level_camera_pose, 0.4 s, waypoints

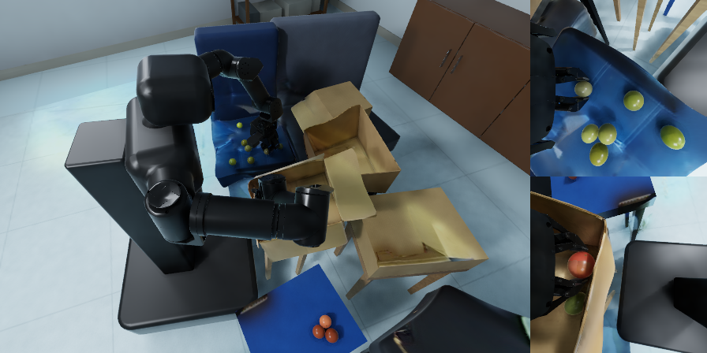R 20 1010 487, 2 99 -14, -24 14 96, 52. L 16 1105 996, 0 100 0, -74 0 67, 33. Camera 1126, 0 80 60, 100 0 0
R505752372502599486476514596052 L504776499500600500426500567033

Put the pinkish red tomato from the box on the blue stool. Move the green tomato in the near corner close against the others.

R505732373503599486475514596049 L496765507500600500416501555029
